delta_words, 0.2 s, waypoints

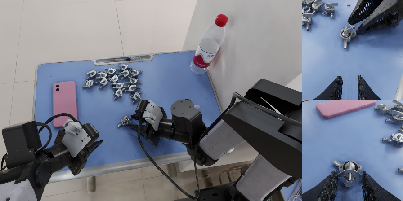R -1 608 230, -86 42 31, 34 1 94, 30. L -100 579 162, 63 56 53, 65 -1 -76, 20. Camera 634, 8 89 45, 100 -9 0

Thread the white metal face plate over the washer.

R left 3 away 2 tipaway 0 close 3 L down 1 tipaway 0 close 1
